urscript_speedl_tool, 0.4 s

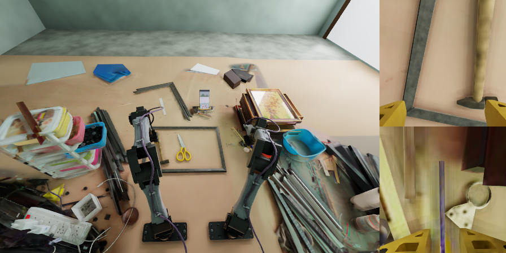R 427 834 586, 14 90 41, 96 -23 16, 18. L -214 723 483, -4 99 10, 96 1 28, 57. Camera 850, 2 76 65, 100 -3 0

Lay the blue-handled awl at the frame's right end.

speedl(in_tool([0.000, 0.000, 0.000, 0.00, 0.01, 0.00]), a=5) # right
rq_move(213) # right
speedl(in_tool([0.000, 0.000, 0.000, 0.00, 0.00, 0.00]), a=5) # left
rq_move(97) # left
